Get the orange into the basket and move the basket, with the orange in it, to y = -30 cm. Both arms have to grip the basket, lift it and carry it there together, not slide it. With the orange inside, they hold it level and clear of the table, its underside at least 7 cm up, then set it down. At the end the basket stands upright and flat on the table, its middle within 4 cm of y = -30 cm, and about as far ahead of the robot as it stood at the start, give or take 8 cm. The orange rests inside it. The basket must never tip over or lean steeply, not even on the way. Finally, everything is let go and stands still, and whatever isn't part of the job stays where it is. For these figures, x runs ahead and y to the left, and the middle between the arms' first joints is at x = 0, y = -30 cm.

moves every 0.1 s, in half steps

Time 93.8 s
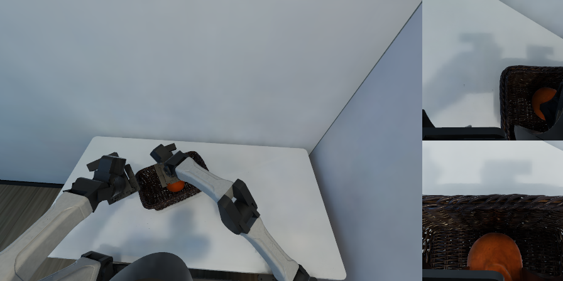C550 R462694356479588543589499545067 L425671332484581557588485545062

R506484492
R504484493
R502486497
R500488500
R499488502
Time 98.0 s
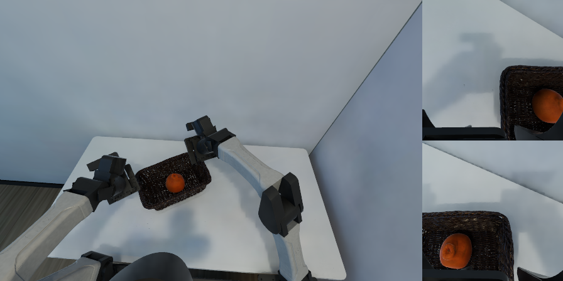C550 R490668367466581547589512544064 L425671332485581557588486545062

R529526500 L512500508
R530526499494500501500 L513500509
R529524500 L510498510
R527524499494500501500 L508498510
R526524498 L508498510503494499500
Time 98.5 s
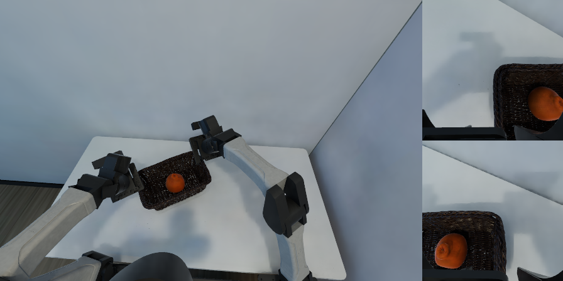C550 R493668369464580547589514544064 L428671333486581556589486543062

R527526499 L508498510503494499500
R524524500494500501500 L505498511503494499500
R519524496 L502498508504494501500
R514524493 L498498506504494501500
R508522491 L498498506
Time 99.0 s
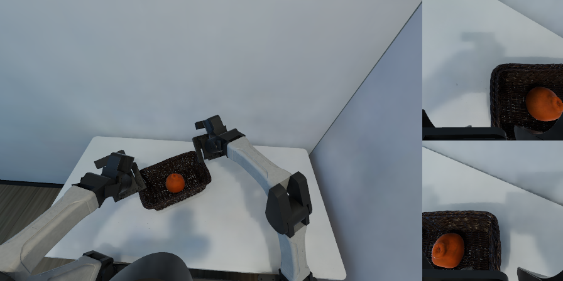C550 R496669369463580547588515544064 L430672334486581556589486543062

R508522491 L497498505
R510522492 L497498505
R510522492 L498498506
R508520496 L498500503
R506512499
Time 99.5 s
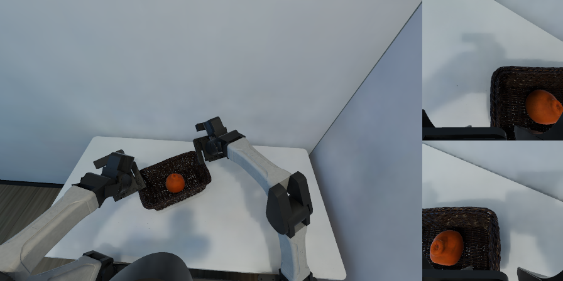C550 R496670368463581545588515544064 L429671335484581557588485545062

R504506501
R503506499
R500504500
hold
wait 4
R494522505 L501524506
